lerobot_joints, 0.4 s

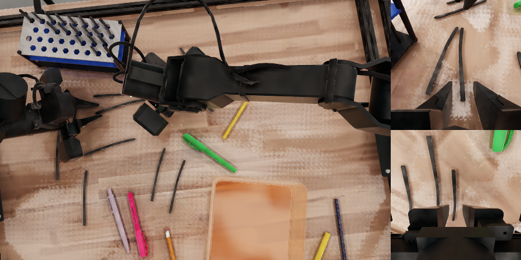R joints -15 135 105 -42 10 28, 173 32 21, 25 23 -94, -70 72 -1, 22. L joints 49 91 13 35 24 20, 149 195 20, 15 -76 -63, -98 -19 0, 21. Camera 5 -8 699, 11 -1 -99, -11 -99 0
{"right_j1.pos": -15.4, "right_j2.pos": 135.1, "right_j3.pos": 105.5, "right_j4.pos": -42.2, "right_j5.pos": 9.9, "right_j6.pos": 28.3, "right_grip.pos": 28, "left_j1.pos": 48.7, "left_j2.pos": 90.5, "left_j3.pos": 12.6, "left_j4.pos": 35.3, "left_j5.pos": 24.2, "left_j6.pos": 20.3, "left_grip.pos": 26}

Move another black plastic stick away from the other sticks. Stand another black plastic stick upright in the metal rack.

{"right_j1.pos": -15.4, "right_j2.pos": 135.9, "right_j3.pos": 104.6, "right_j4.pos": -40.6, "right_j5.pos": 10.0, "right_j6.pos": 28.3, "right_grip.pos": 0, "left_j1.pos": 47.2, "left_j2.pos": 95.4, "left_j3.pos": 11.4, "left_j4.pos": 42.4, "left_j5.pos": 21.8, "left_j6.pos": 17.4, "left_grip.pos": 0}
